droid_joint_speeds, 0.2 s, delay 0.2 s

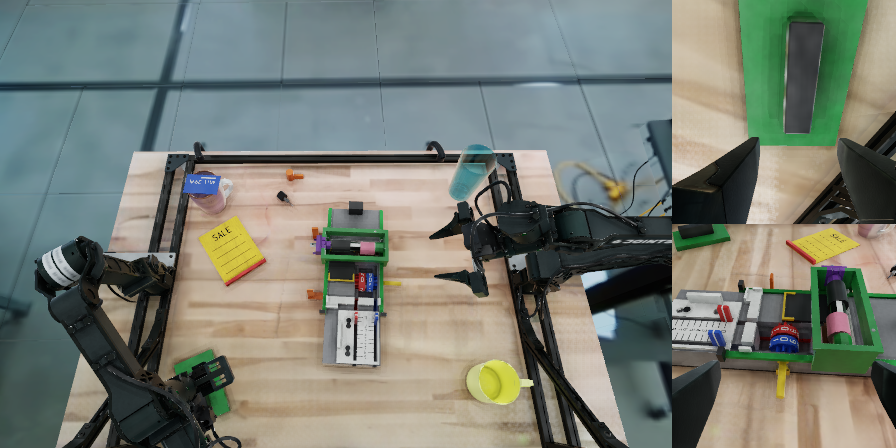R joints -2 39 32 -26 -3 -2, 5 -197 194, -1 85 -53, 100 2 0, 81. L joints -58 105 78 -77 0 7, -232 313 97, 19 11 -98, -44 90 1, 41. Camera -262 10 937, 42 0 -91, 0 -100 -1

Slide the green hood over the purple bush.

[0.00, 0.00, 0.00, 0.00, 0.00, 0.00, 0.00, -0.01, 0.02, 0.01, 0.01, 0.00, -0.02, 0.49]
